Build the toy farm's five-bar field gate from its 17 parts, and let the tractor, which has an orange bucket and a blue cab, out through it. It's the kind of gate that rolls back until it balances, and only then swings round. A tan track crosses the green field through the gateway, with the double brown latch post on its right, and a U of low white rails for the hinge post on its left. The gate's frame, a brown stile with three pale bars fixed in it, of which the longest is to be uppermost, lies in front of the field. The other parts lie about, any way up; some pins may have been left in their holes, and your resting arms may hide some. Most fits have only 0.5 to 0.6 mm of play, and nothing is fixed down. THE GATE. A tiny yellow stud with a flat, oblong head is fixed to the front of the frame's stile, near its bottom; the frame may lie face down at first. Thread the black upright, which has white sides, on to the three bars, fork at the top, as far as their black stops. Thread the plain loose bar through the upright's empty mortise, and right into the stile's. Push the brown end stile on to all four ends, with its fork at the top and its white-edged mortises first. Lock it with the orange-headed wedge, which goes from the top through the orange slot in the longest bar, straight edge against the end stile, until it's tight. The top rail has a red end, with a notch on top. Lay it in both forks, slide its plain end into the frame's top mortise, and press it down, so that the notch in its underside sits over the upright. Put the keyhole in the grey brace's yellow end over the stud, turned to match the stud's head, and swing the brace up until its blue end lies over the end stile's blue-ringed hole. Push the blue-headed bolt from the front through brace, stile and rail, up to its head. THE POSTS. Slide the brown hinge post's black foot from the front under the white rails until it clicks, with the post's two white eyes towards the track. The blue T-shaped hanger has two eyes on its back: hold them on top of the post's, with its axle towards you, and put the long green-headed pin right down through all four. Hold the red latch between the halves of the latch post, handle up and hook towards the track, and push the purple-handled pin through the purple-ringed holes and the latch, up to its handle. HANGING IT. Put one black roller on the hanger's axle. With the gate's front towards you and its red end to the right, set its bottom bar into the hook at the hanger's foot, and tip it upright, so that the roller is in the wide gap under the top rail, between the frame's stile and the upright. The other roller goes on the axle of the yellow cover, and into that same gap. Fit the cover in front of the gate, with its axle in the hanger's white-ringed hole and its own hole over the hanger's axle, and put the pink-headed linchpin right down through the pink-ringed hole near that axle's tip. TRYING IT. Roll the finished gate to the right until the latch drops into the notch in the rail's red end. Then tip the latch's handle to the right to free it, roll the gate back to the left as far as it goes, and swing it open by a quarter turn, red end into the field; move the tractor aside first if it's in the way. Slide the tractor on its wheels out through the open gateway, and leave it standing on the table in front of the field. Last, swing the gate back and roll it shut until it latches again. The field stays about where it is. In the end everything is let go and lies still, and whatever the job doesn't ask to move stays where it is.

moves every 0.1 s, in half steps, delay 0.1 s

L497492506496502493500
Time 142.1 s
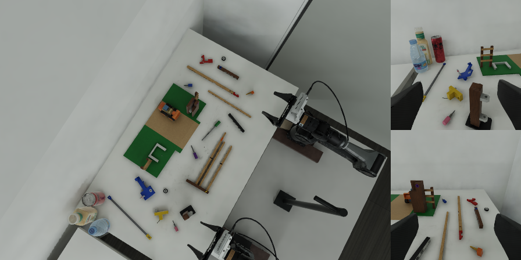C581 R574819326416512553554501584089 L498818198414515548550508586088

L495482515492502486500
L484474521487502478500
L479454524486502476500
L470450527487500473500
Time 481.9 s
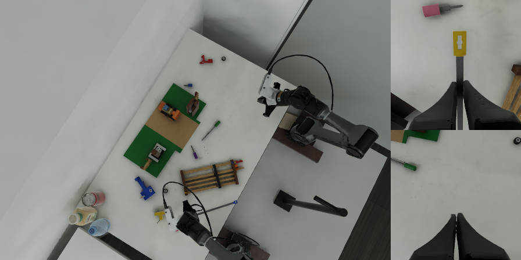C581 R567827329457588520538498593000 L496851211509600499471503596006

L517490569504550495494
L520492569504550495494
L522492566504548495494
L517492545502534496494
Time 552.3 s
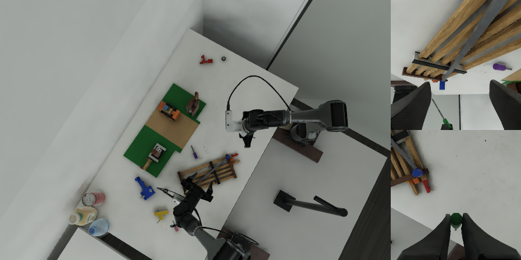C581 R549830295492600497500503600012 L508850250537571560415501552069

hold
R503500501507486500490
R504500502514470501490
R506500506519458501490
R507500508522454501490
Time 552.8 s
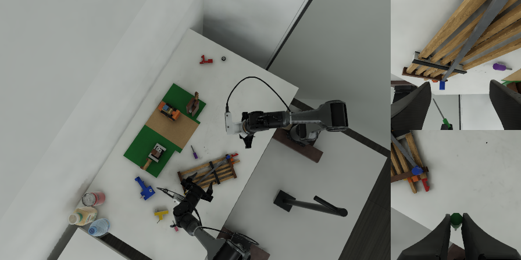C581 R550831295492600500491499600012 L508850250537571560415501552069

R507498508522452501490
R507498508522452501490
R504496507523452500490
R502496508524454502490
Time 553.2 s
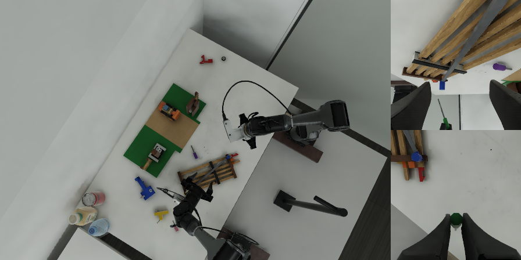C581 R551831296491599508466489593012 L508850250537571560415501552069

R498496508524454502490
R496496509524454502490
R496496509523452500490
R497496511525452499490
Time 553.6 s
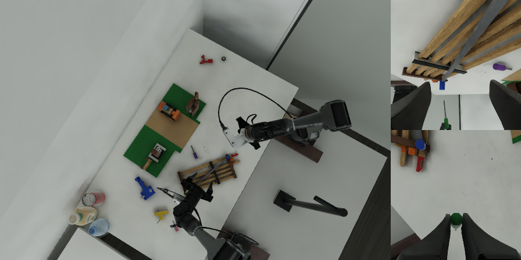C581 R550831297487598517444479580012 L508850250537571560415501552069

R498496513527452498490
R498496513527454498490
R498496513528454497490
R497496511528454497490
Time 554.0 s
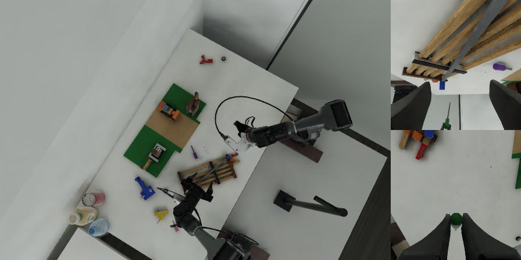C581 R550830297484596523427473563012 L508850250537571560415501552069

R495496512530454496490
R495496512530454496490
R495498515531454493490
R495500515531454493490
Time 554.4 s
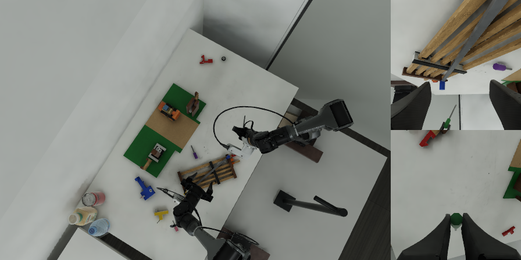C581 R550831298479593530414468539012 L508850250537571560415501552069

R495502515533454492490
R495504515533454492490
R495506515534456491490
R495510515536456490490
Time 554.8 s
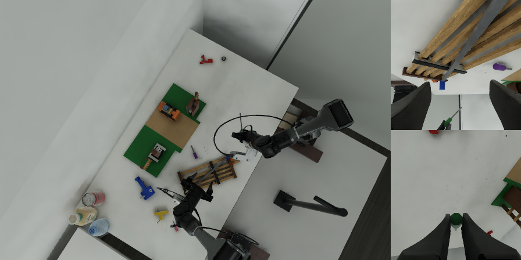C581 R549831298473589537406468509012 L508850250537571560415501552069

R496514516538458489490
R497520518540458488490
R501528521540460486490
R504534523542460485490
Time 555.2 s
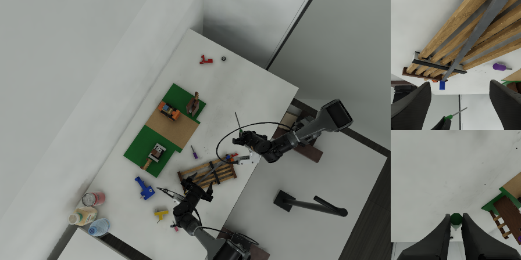C581 R549834298468585543405473482012 L508850250537571560415501552069

R514550531545466483490
R520562537545468483490
R515544533536480486490
R517542537529488490490
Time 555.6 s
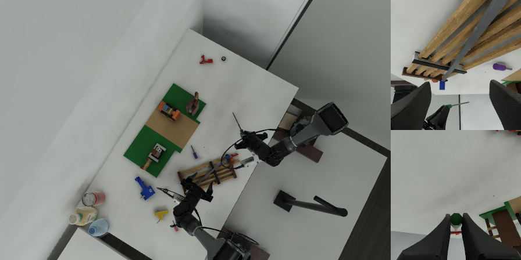C581 R551844300467580551409487461012 L508850250537571560415501552069

R520540537525494492490
R524544541524498490490
R519528535524498493490
R511522531520498495490
